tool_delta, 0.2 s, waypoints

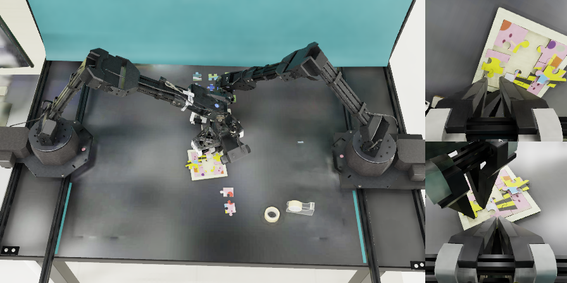R -6 1239 815, -24 41 -88, -97 -1 26, 0. L 17 1230 788, -4 100 1, -87 -3 -50, 13. Camera 1254, 0 83 56, 100 0 0

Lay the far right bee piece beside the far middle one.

R491497501501498502500 L524514482501503450501
